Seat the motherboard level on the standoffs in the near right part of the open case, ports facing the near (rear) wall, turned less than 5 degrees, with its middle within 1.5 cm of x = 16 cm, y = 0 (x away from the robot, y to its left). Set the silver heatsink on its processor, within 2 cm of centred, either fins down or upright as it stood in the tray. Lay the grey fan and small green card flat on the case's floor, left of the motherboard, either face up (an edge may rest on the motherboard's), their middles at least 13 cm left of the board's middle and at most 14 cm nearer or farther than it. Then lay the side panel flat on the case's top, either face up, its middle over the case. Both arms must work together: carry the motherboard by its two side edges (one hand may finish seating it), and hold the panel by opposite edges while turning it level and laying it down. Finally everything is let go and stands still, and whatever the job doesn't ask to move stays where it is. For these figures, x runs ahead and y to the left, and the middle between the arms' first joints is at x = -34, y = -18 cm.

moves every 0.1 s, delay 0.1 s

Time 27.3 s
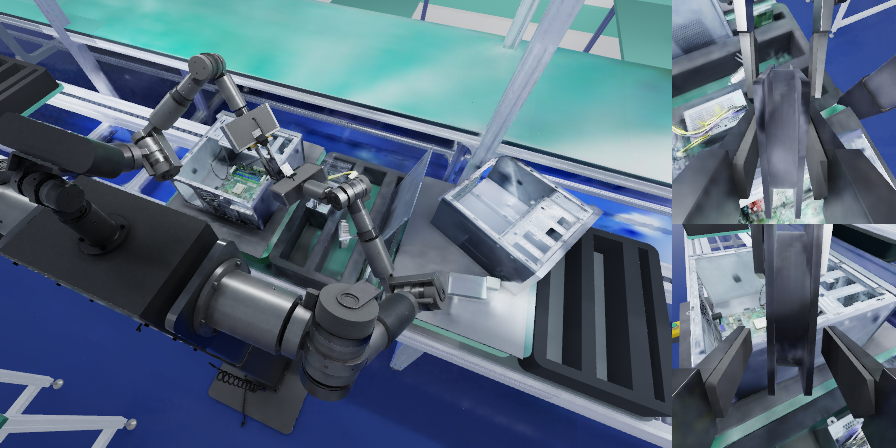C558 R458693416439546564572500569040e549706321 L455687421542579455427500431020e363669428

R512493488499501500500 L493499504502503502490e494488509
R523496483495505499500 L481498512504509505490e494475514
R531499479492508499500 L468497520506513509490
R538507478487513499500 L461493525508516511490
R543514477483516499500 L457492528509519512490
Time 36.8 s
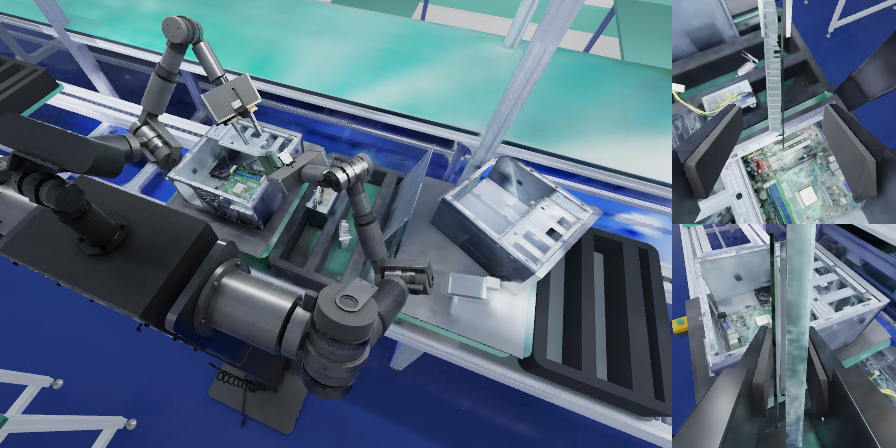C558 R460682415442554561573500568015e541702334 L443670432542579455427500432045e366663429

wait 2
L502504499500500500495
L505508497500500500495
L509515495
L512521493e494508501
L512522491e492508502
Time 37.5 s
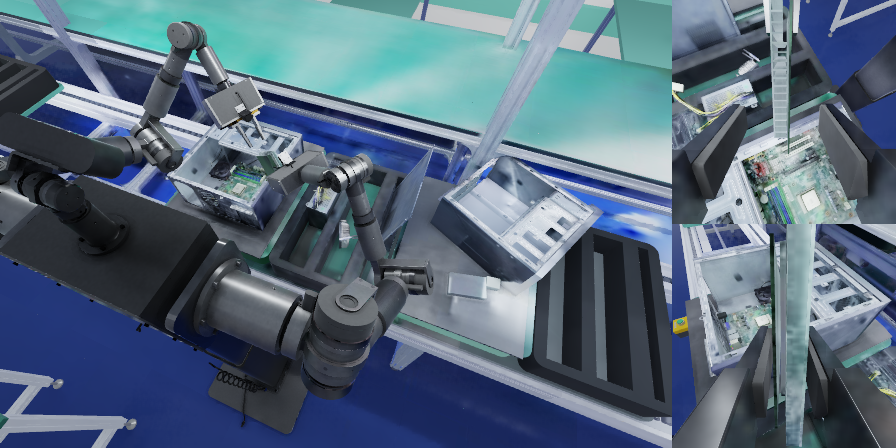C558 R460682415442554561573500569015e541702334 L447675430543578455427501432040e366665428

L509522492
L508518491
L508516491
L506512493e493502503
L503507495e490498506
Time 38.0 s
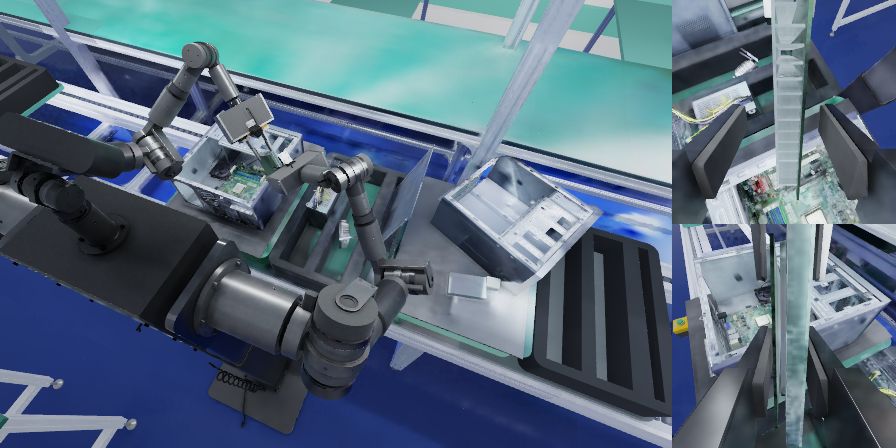C558 R460682415442554561573500569015e541702334 L452684425543578454427500432040e364669427

L499505500501500501460
L499501500501500501460
L500500500500500500481
L501500500500500500486
L500500500500500500486
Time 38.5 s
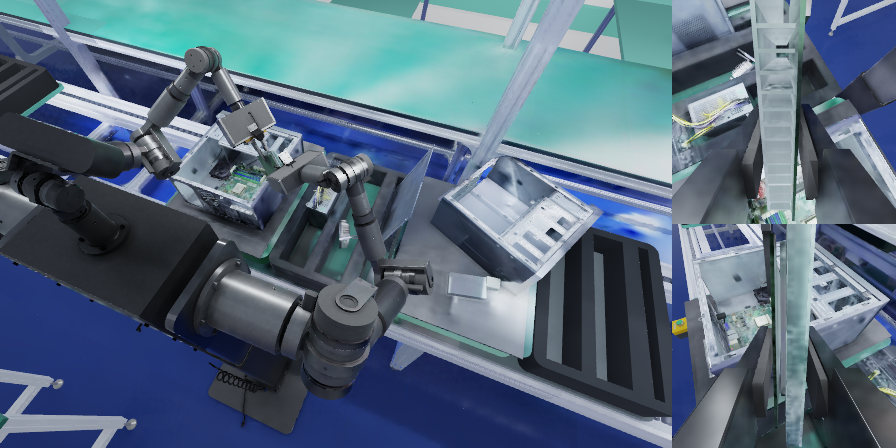C558 R460682415443554562573500568015e541702334 L452685426542579455427500432015e363669428

L500500499500500500486
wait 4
R500500500500500499526
R500500500500500499526
R500499500499500501510
hold
hold
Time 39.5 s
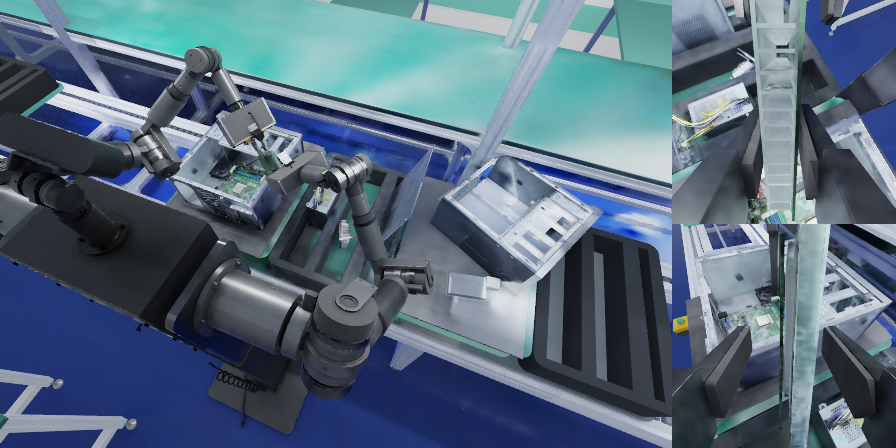C558 R460682415442554561572500569040e541702334 L452685426542579455427500432015e363669429

hold
R501500500
R502499499
R507495494 L497499502501501501490
R510492490 L494499502501503502490e494489508
R520500488499505499500 L484497506503508505490e494478512
R528508486497509499500e506508485 L472495512506512508490
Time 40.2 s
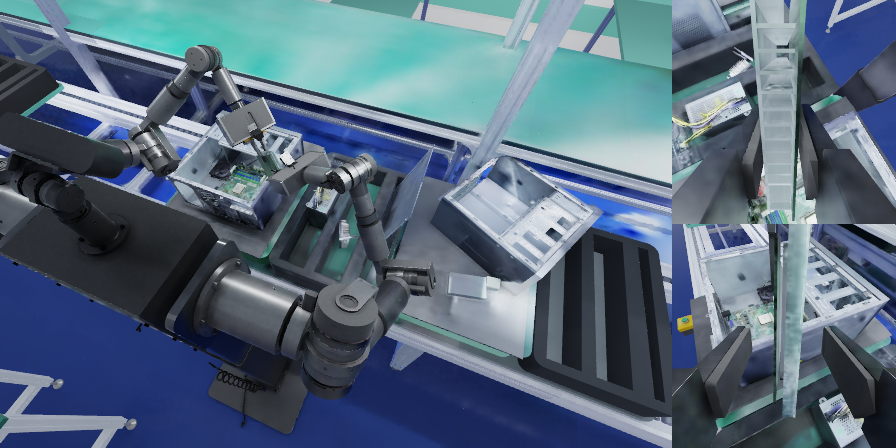C558 R463680412443554561573500568040e542702332 L450685426538581455424499435015e362666430

R534524488495514498500e505515475 L466492514508516510490
R537537490494517498500 L462491515509519512490
R539544488494518498500 L463494515509519513490
R541547488493520497500 L465498515509519513490
R539549488492518497516 L467504514509519513490
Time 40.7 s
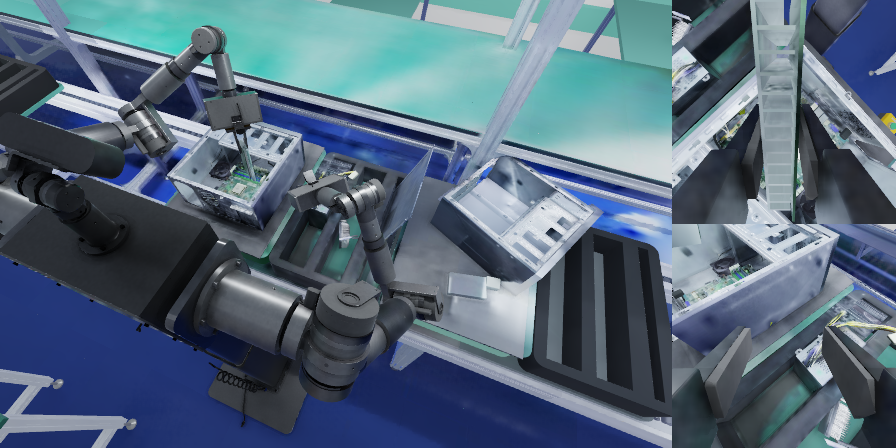C558 R485698406468563570592503540040e546710316 L428683434501592461407487466015e363649434

R536549489493516498516 L469508513509519512490
R535551489494516498500e495518457 L470511512509520513490
R532554488494514498500e492518456 L471512512509520513490
R529556488494513499500 L471512512509520513490
R530555488494513499500 L470513512509519513490
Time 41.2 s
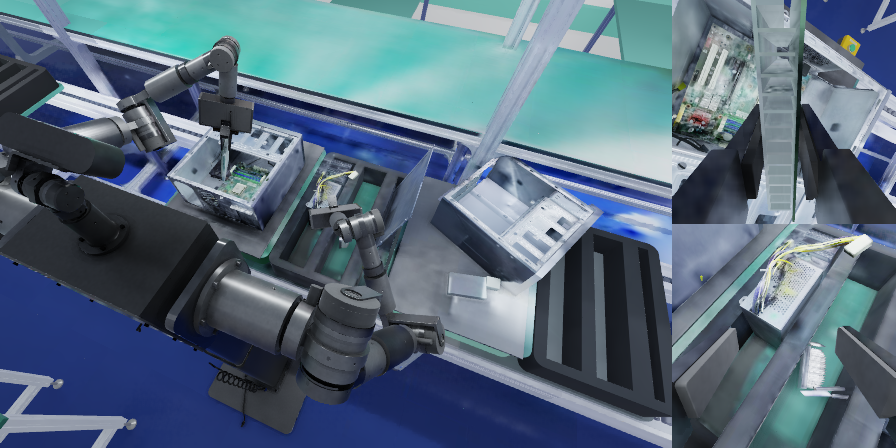C558 R503724402490571570599501512056e546717297 L412688441468593484405467500015e365646435

R525551490495511499500 L469518512508518512490
R520547494496509499500 L468522512508518512490e491528499
R513541498497505500500 L466529512508517511490e486537498
R507536501 L466538508506517510490
R505527501e492504488 L467540508505513509490
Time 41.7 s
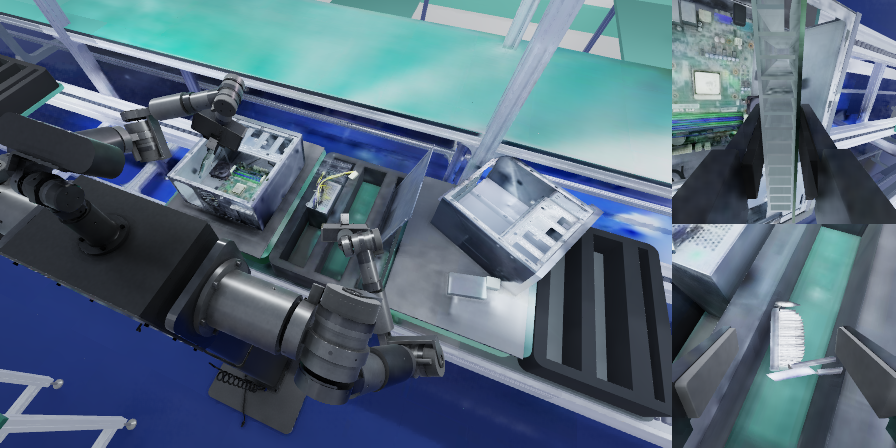C558 R512745401500574567600501499056e544720285 L397699447450586510417449521015e361656434

R504520500e492504492 L468540508504510508490e478542494
R501511500 L475540505502507505490e482547489
R500504499 L482543499499503503490
L484539499
L486536498e486531488
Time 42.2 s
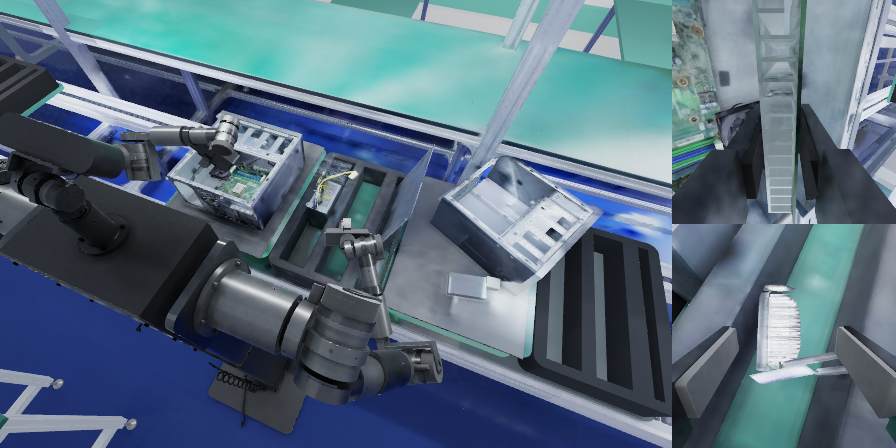C558 R514752401500575566600500499056e542721281 L384719450443579523426439529015e350674432

L487530495e488530487
L488526491
L491517492
L493510495
L497505498e499514491
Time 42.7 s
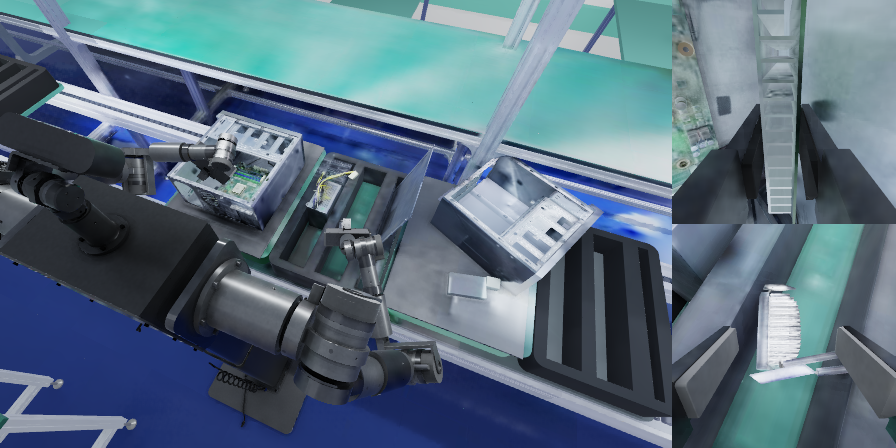C558 R514752401500575566600500499056e542721281 L378732448443579522427439530015e345685427

Le501512492
L501502497
hold
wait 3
R499503500 L499502499
R499507500 L497504499
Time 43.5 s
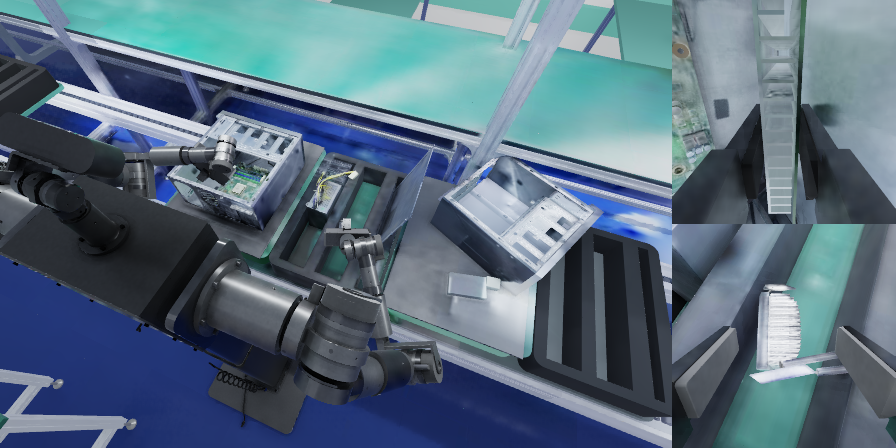C558 R514752401500575566600500499056e542721281 L378733448443579522427439529015e344689425

R498513501500499500500 L496508498
R497518502500498500500 L496510497e497517488
R498521504 L496509498e499518486
R500521506 L498510496
R500518506 L499506498500500500531
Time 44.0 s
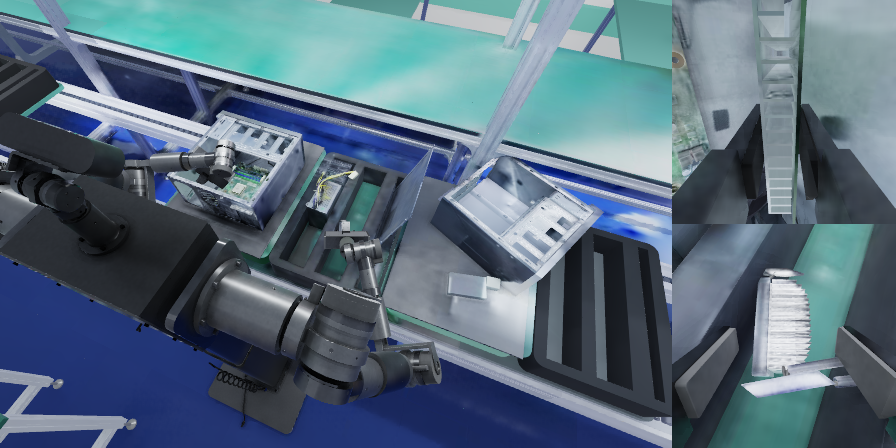C558 R513760403499575567600500501056e541722279 L376737447443579523427439529015e343693421

R500514505 L498502500500500500531
R501509503 L498501501500500500520e501509492
R503505501 L498500501e501510490
R503502500500500500460 L501504497
R503501499500500500460 L503506498
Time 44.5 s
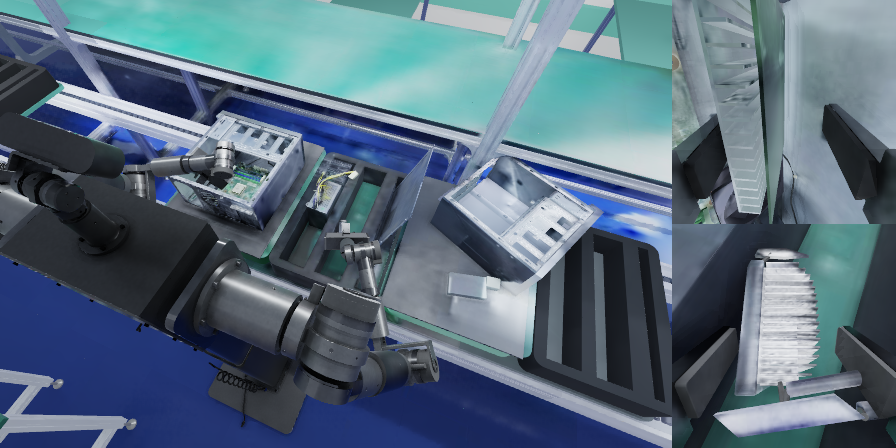C558 R513765405499575566600501501048e540722280 L375738447443579523427439529045e343697419

R502501499500500500460 L505509498
R502500499500500500460 L506511497e507509489
R501500499499500500460 L506511497e508511486
R501500500 L507513495
R501495501 L509509495
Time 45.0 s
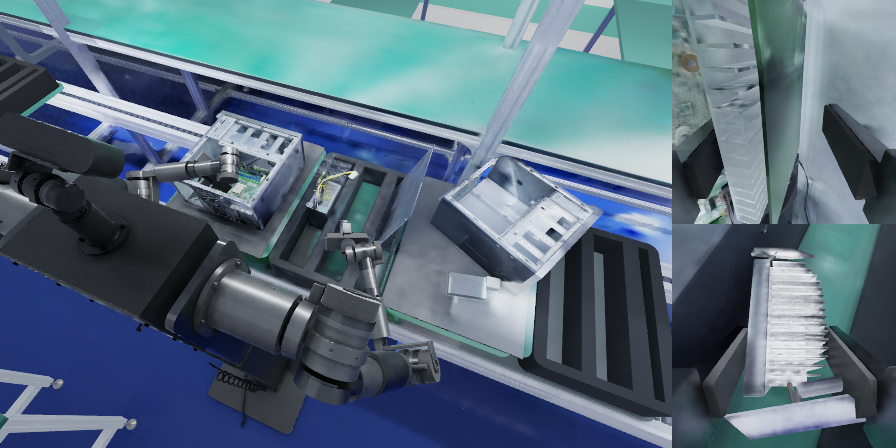C558 R514765405499575566600501501041e541722280 L378743446443579523427438529045e346700415

R501491500 L510505495
R501482500 L512503495e513506489
R502473500 L513501495e515506487
R501462502 L511502493
R500454502e500499516 L508501496
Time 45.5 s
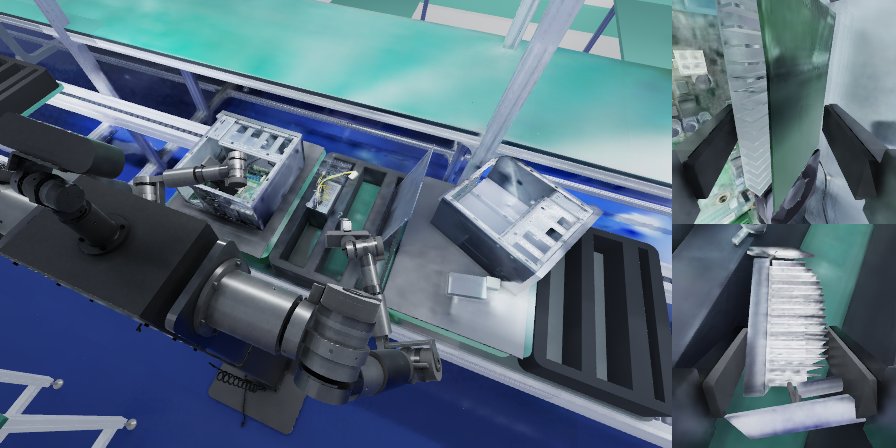C558 R514756403499577564600501501041e542721283 L384745444443579523427439529045e352702411

R500449504e498498520 L501500500
R498450504 L496500502
R498459504 L493500502e496506495
R499469504 L493500503e496507494
R500484503 L498500499
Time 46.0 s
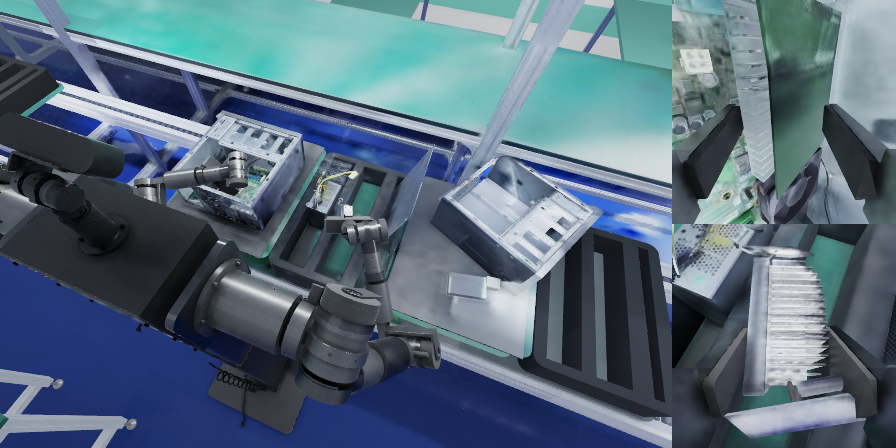C558 R514734403499576564600500501041e543720292 L383745444443579523426439529045e353702409

R500493503 L502497498
L507489497
L511483497
L515476501
L516470504
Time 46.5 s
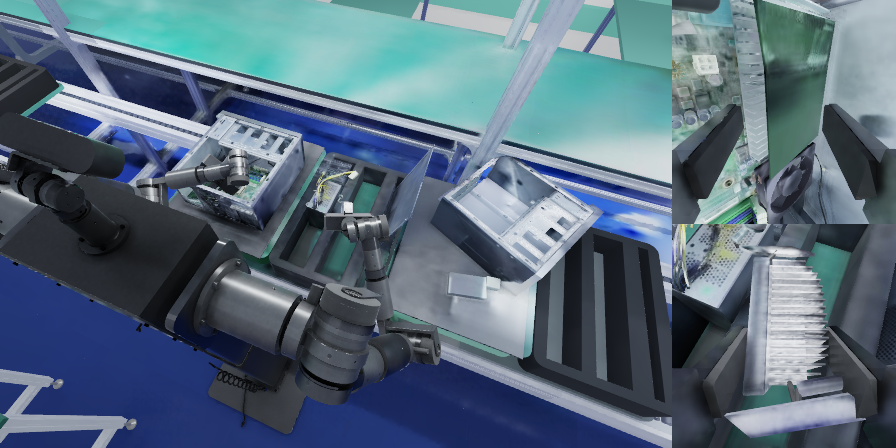C558 R514733404499576565600500501041e543719295 L386738443443579522427438529045e356700410

L518464509500500498500
L520461513499500497500
L516456513498500492500
L511452511497500488500
L505451511496500486500
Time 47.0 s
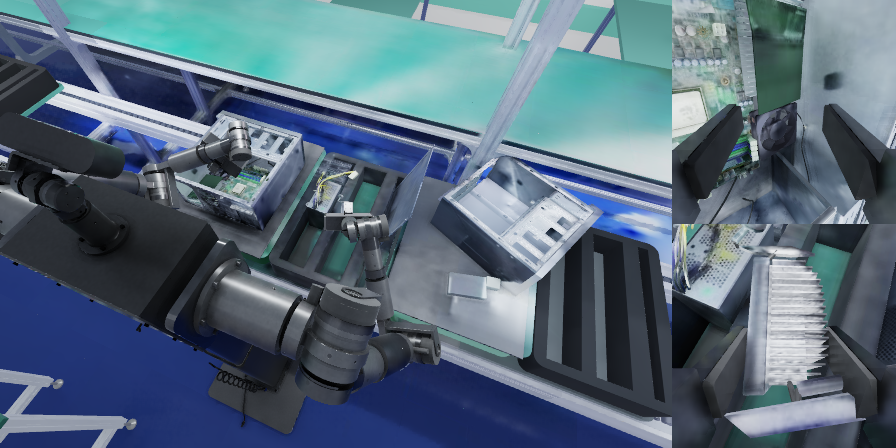C558 R514733404499576565600500501041e543719295 L394720447449584519422446532045e363690416

L498449513495500485500
Re495502498 L486452516496499486500
Re495502498 L478457516497499487500
L470462515496500487500
L465464515496499488500e452476522
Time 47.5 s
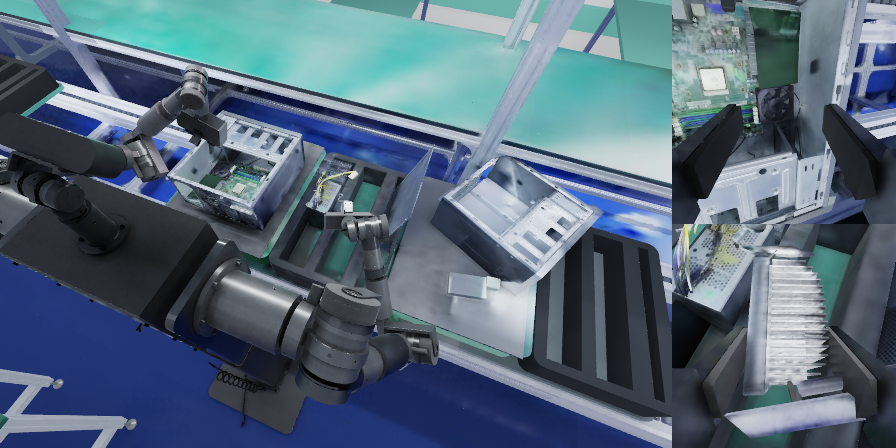C558 R514732404499576565600501501041e542720295 L388695453476597509411475537045e348672433

L464466515496498489500e451475520
L465467516497499490500
L473476512498499493500
L483484507499499495500e468481508
L492493503e476485506
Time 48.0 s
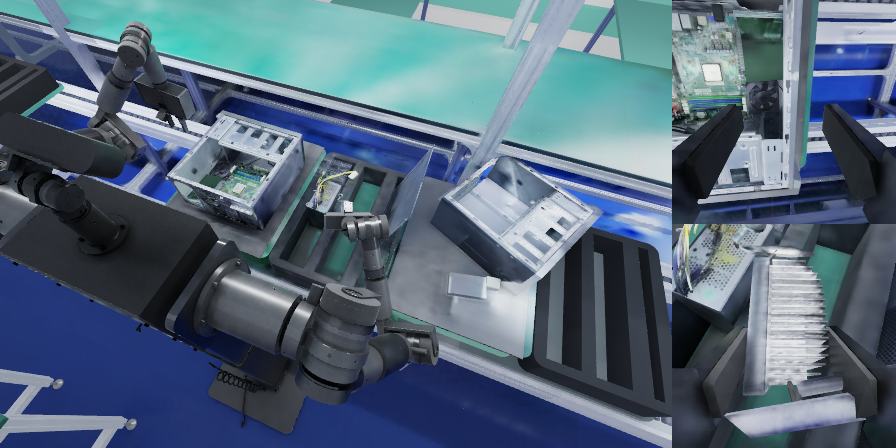C558 R514732404499576565600501501041e542720295 L374681457493600502408492538045e330663440

L493497504
hold
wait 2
R496493503500498500490
R492486506501497500490
R486471513501495500490
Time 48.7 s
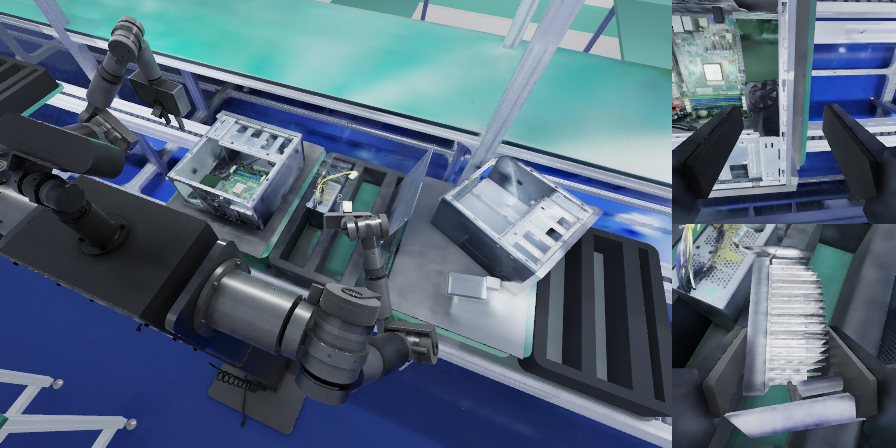C558 R513730405498576565600500503041e542718300 L372680458492600503408492537045e325660441

R480460517500492500490
R476450522502491500490
R475448523502491500490
R470451524502489500490
R466455524501488500490
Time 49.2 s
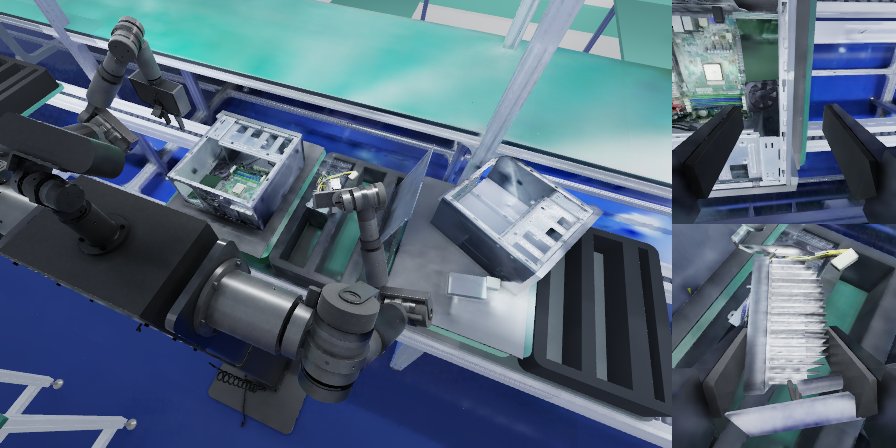C558 R501710413488576564598500518041e539711320 L372680458492600503408492537045e325660441

R458465522501487500490e479478545
R452472521501486500490e474482538
R447478519500485500490
R445480520501484500490
R445482519501484501490
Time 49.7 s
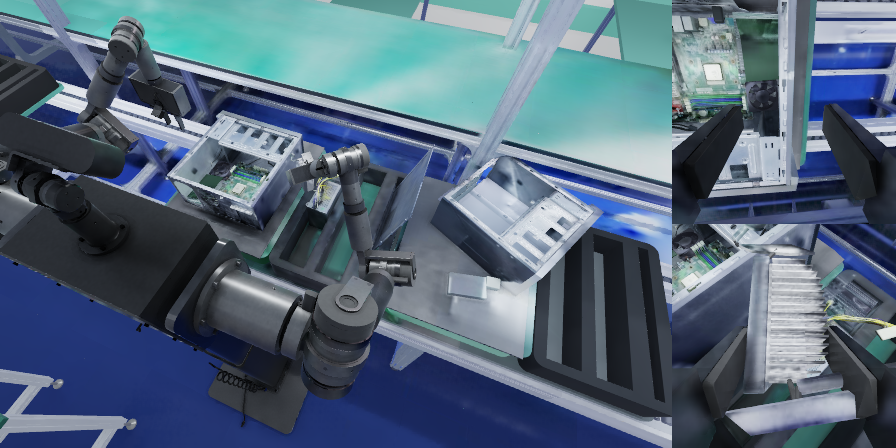C558 R478695423472576559590500543041e528701341 L372680458492600503408492537045e325660441

R445483519500484501490
R444488519500485500490e462483523
R444492518500487500490e459485519
R440499516499487501490
R442502517500488500490
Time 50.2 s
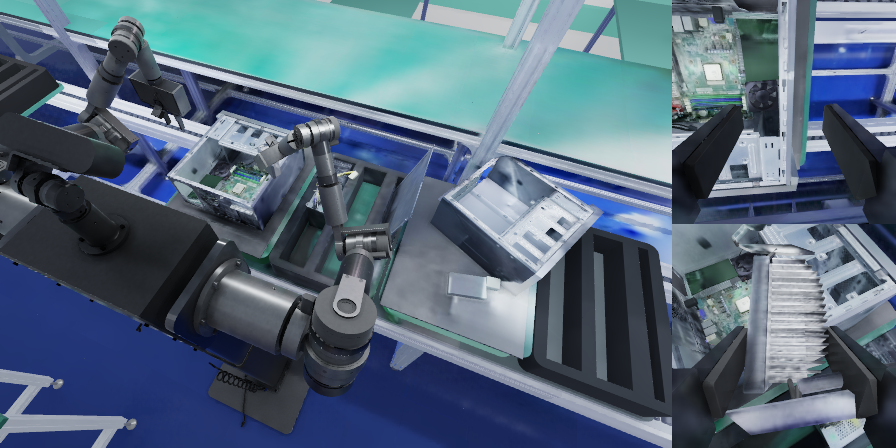C558 R449690433457575550575500566041e512692352 L372680458492600503408492537045e325660441

R445506516500489500490
R446509515499489500490
R455518513499492500490
R462526511500495500490
R470536508
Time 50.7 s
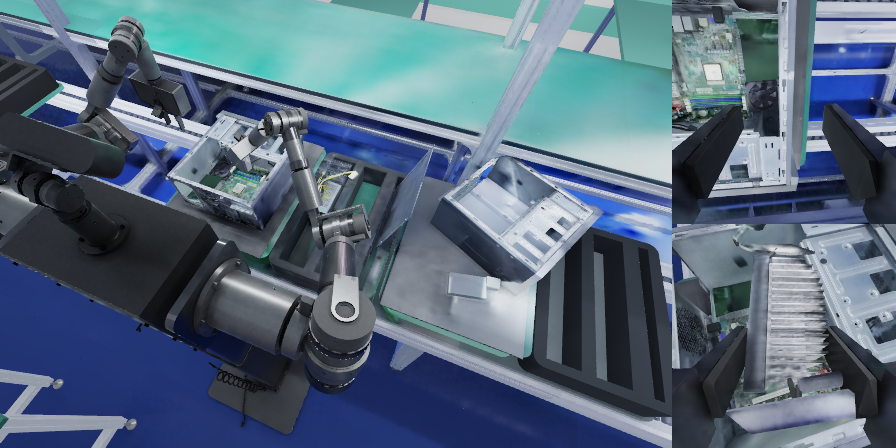C558 R421697443448575541562499579041e497686357 L372680458492600503408492537045e325660441

R476542506
R483544503
R487543502
R492541501
R495540500
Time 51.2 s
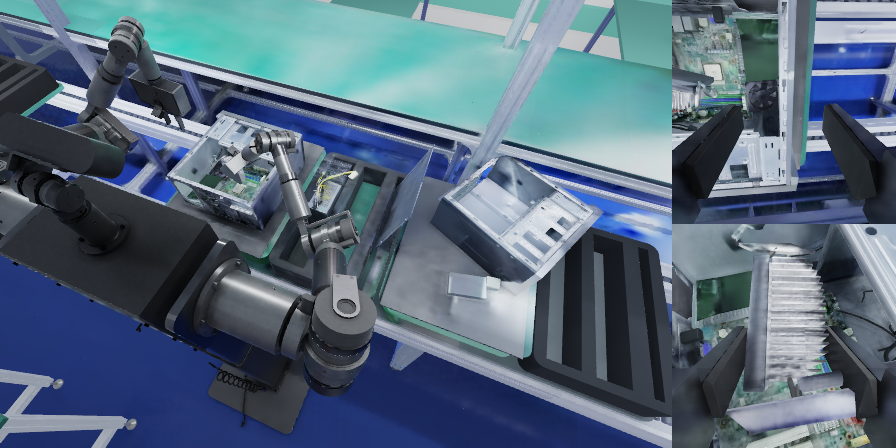C558 R413719446448575541561499579041e491691352 L372680458492600503408492537045e325660441

R497534499
R498527499
R498518499
R499513498
R500508499e506500501
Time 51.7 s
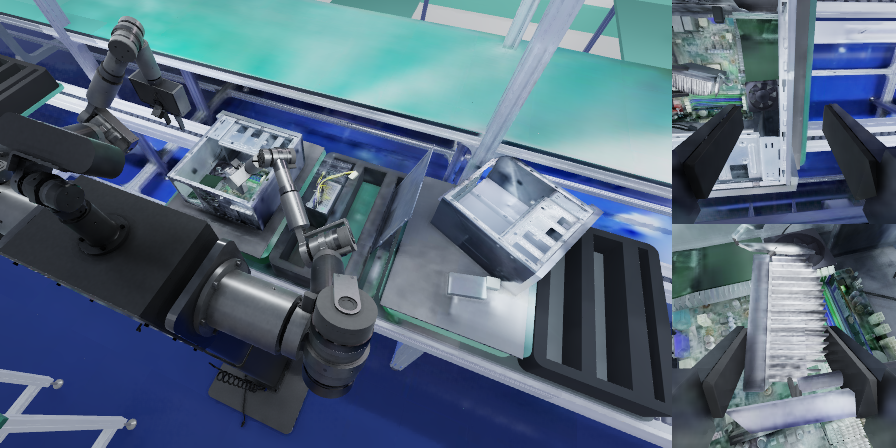C558 R412732446448575540561500579041e490695349 L372680458492600503408492537045e325660441

R500505500e507499503
R501503501
hold
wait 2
R501500500500500500519
R501500500500500500519
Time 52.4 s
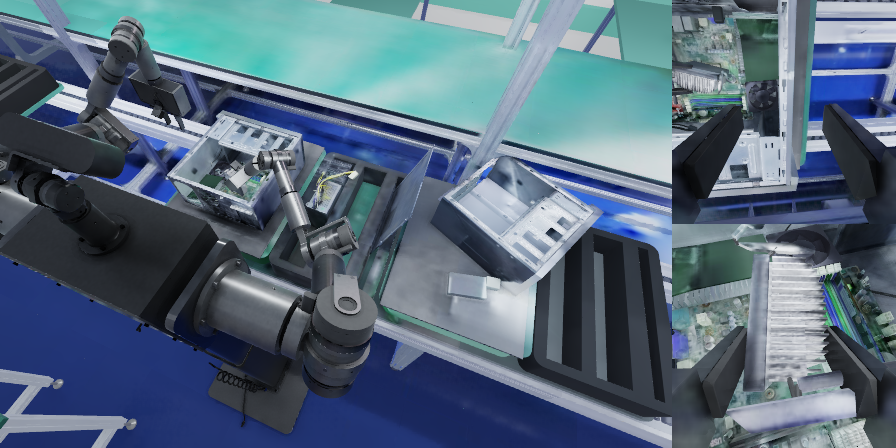C558 R411733446448575540561500579045e491695349 L372680458492600503408492537045e325660441

R500500500500500500515
hold
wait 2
R501499500
R501498500
R502492499
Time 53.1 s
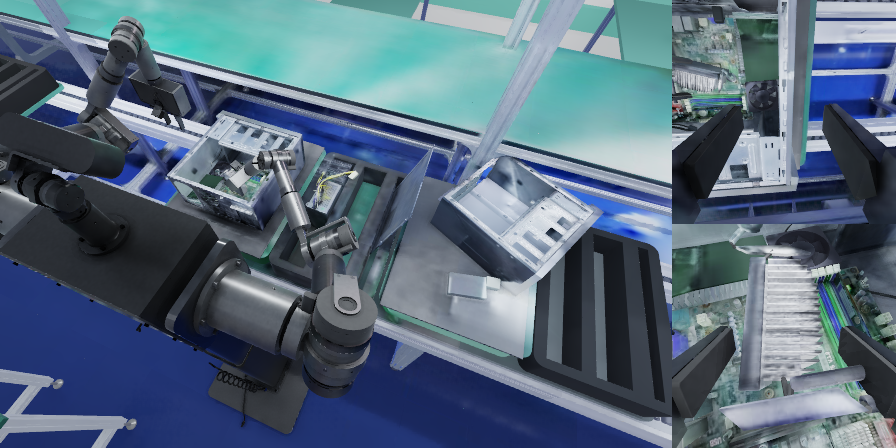C558 R411732446448575540561500579059e491695350 L372680458492600503408492537045e325660441

R504486498
R507478498
R510472497
R513464496
R516458494
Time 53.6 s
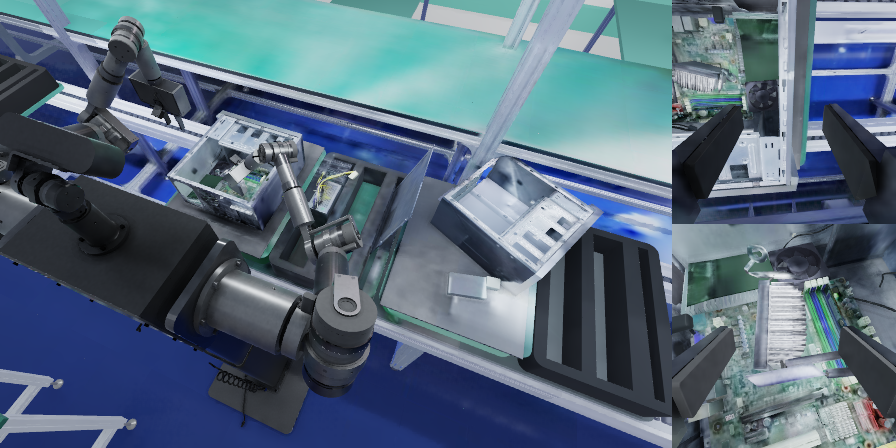C558 R414722444448575540561500579059e494693351 L372680458492600503408492537045e325660441

R518452493
R521450493
R528456490501504501500
R534464487502507502500
R544476483503510503500
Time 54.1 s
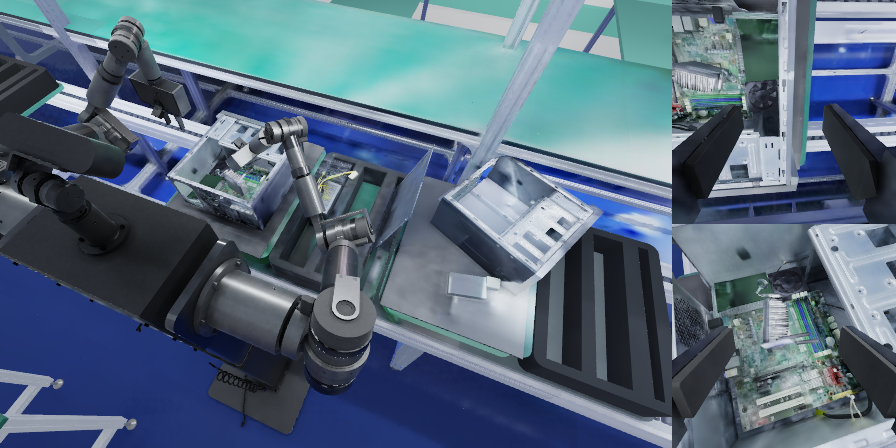C558 R427696438448574543565501576059e504691353 L372680458492600503408492537045e325660441

R554486479503514503500
R558498477503516504480
R558506476503517505480
R557517474502518504500
R555524473502519504500e517540448
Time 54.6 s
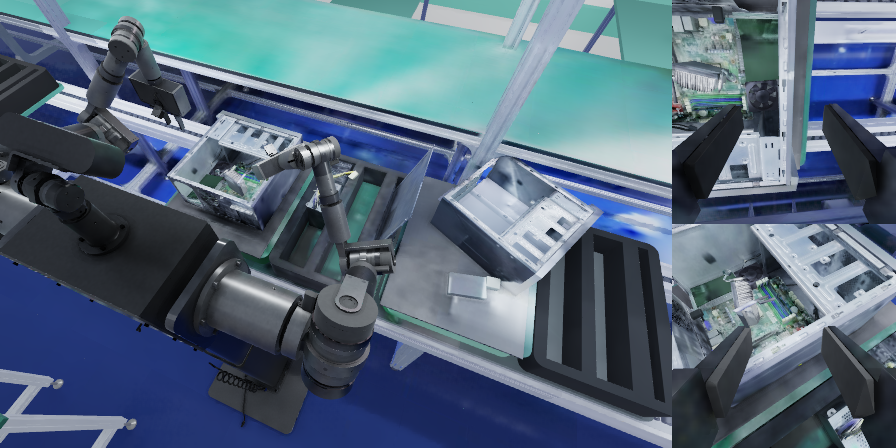C558 R456694426458567561584503554039e518704338 L372680458492600503408492537045e325660441

R553528472502519505500e513540440
R552531470502519506500
R553532470502519505500
R553533469502518505500
R553531468502518504500
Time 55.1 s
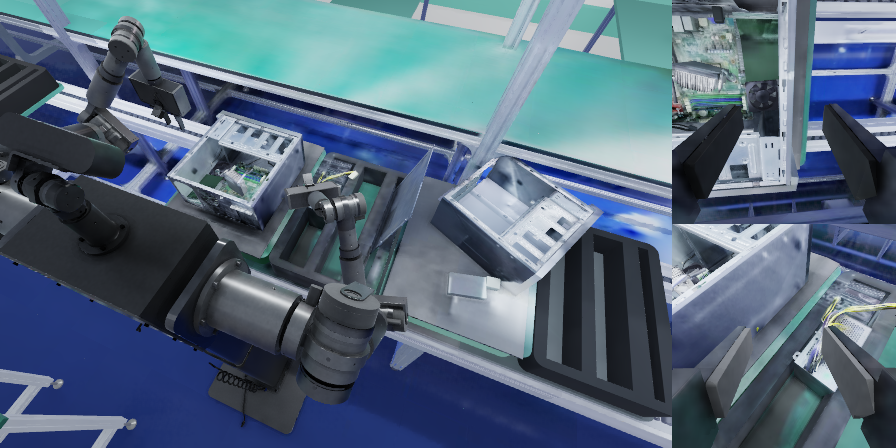C558 R484707412476559577597511522039e526720307 L372680458492600503408492537045e325660441

R554530467501518504500
R554527468501517505500
R555525469501516504500e499503432
R556524470501516504500e494500436
R555525471501517505500
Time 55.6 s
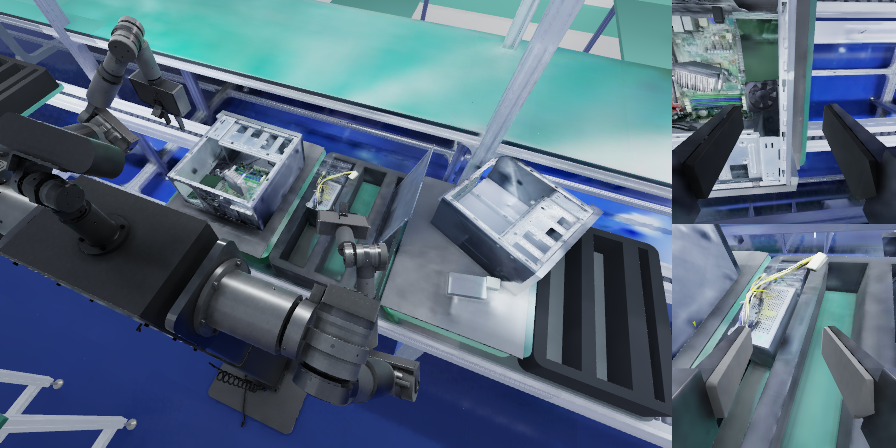C558 R510718399495554584598518494039e529725275 L372680458492600503408492537045e325660441

R553524470500516504500
R551521470500514504500
R547515473501511503500
R542511475500508502500
R537506479499506501500e504490476
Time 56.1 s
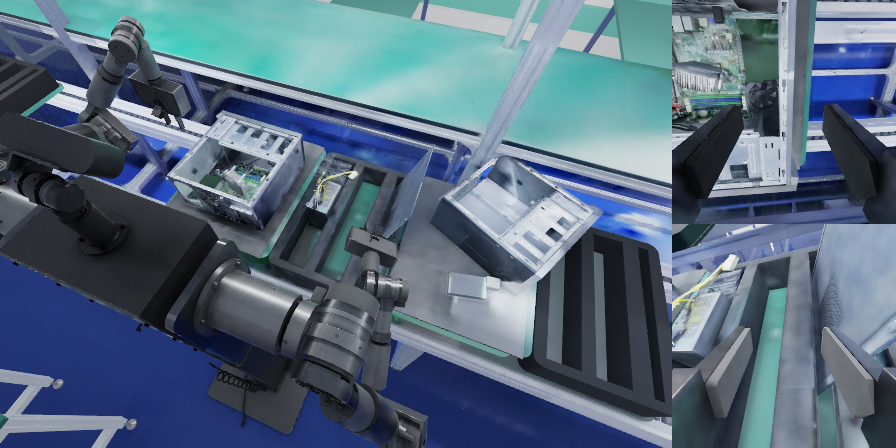C558 R537725386513551585592526470039e529721250 L372680458492600503408492537045e325660441

R533502482499504500500e505491482
R524500487500503501500
R516501489
R508501494
R502501498
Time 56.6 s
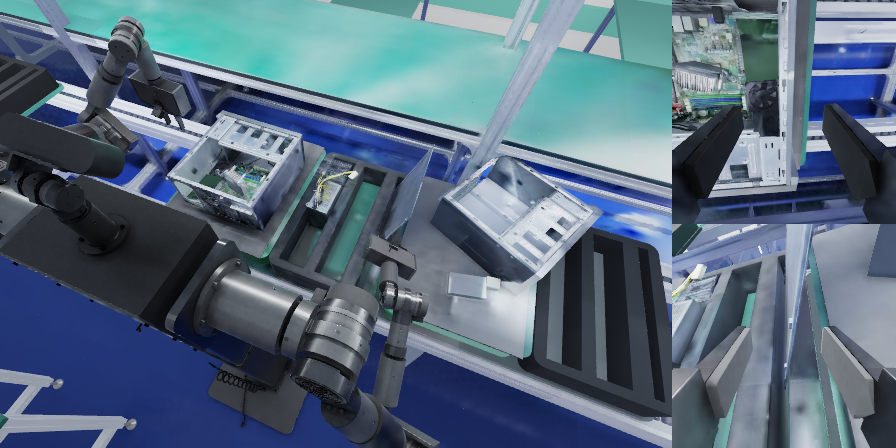C558 R550726379517552584590527465039e532717242 L372680458492600503408492537045e325660441

R500501499
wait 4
R499503502500501500500
R499506504
R499511509
R500514513
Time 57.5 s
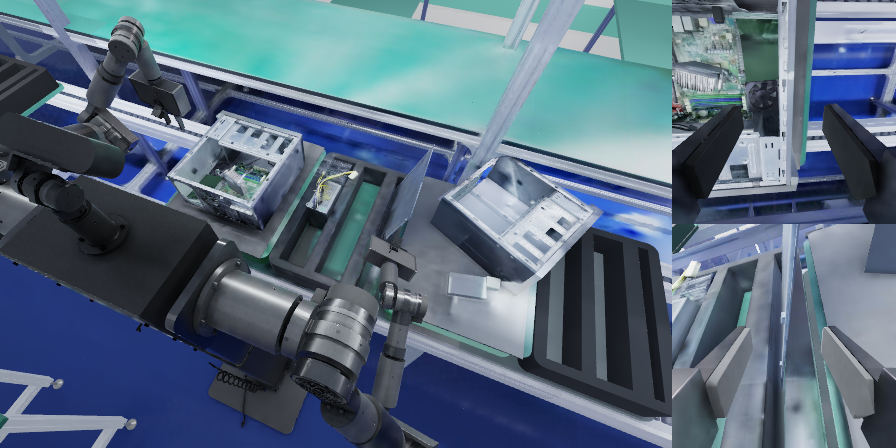C558 R550729381518552583589527464039e531717243 L372680458492600503408492537045e325660441

R501514516
R503513519
R503511520
R503510519
R502507514
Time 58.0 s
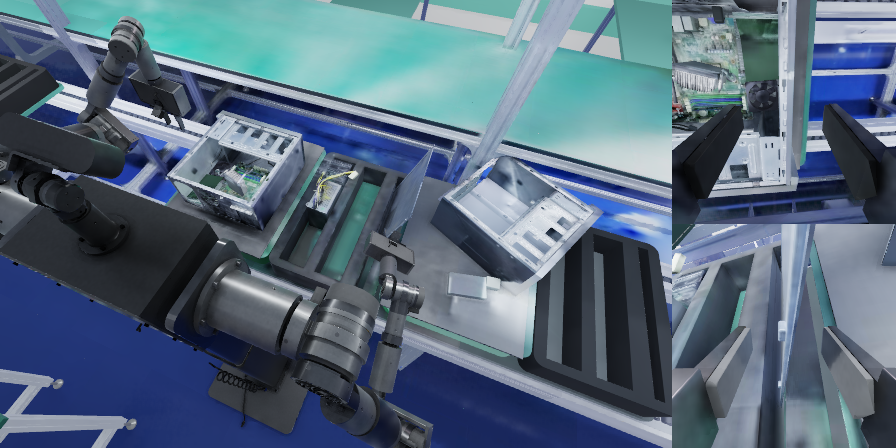C558 R552736390518552583589527464039e530720249 L372680458492600503408492537045e325660441

R501504509
R501502504501500501460
R500500502501500501460
R500501500500500500482e495502502
Re495502502
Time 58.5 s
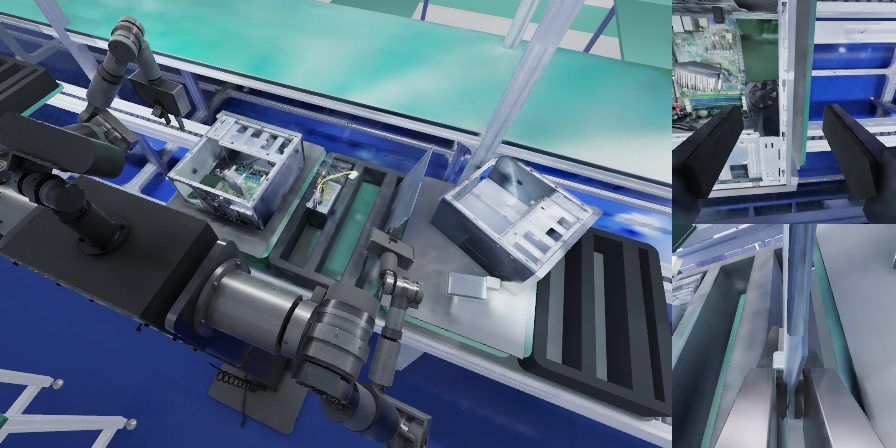C558 R552737393517551584589528465002e530721252 L372680458492600503408492537045e325660441

hold
hold
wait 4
R501497500
R502494499
R504485498 Le485486504
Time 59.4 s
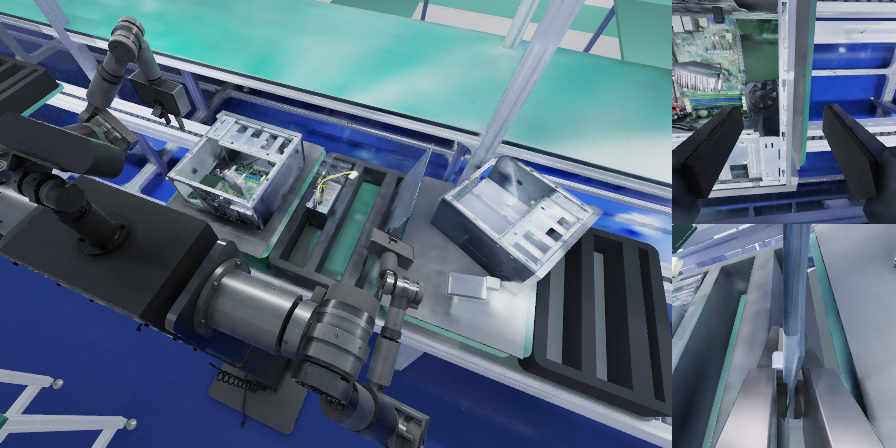C558 R552736392517552584589528465002e530721253 L372680458492600503408492537045e324659441

R505478498 Le481481505
R509469498 L496498502
R511462498 L498499501
R513456498 Le488487503
R514453497 Le486484503
